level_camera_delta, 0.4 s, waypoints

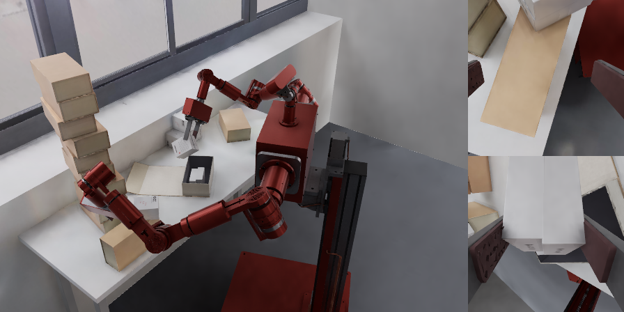R -200 1112 1766, -27 78 -57, 46 62 64, 52. L -388 1104 1211, 17 87 47, 94 0 -35, 94. Base. Head -12 41. Camera 1293, 0 56 83, 100 0 0

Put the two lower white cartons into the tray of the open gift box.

R523501487480526461458 L500500500500500500501 B500500500
